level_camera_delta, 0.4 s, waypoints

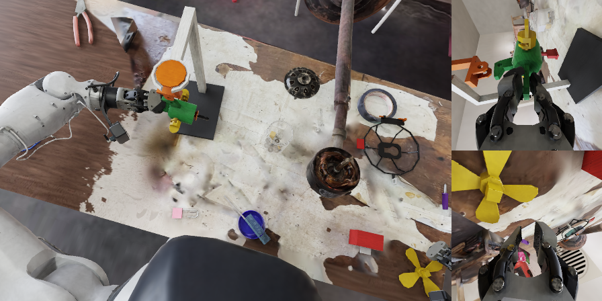R 594 773 -78, -13 90 41, -72 -37 58, 21. L -177 643 316, 98 18 -7, -18 98 5, 9. Camera 833, 0 96 27, 100 0 0

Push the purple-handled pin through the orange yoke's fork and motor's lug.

R585501595494460463499 L500500500500500500491
